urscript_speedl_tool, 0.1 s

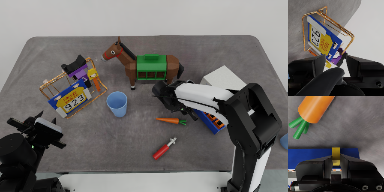R 199 657 355, 56 75 35, -53 -1 85, 14. L -324 519 233, -13 36 92, -61 -76 21, 42. Camera 695, 0 85 52, 100 0 0

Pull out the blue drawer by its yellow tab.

speedl(in_tool([0.011, 0.003, -0.009, 0.00, 0.00, 0.00]), a=5) # right
rq_move(255) # right
speedl(in_tool([0.000, 0.000, 0.000, 0.00, 0.00, 0.00]), a=5) # left
rq_move(133) # left
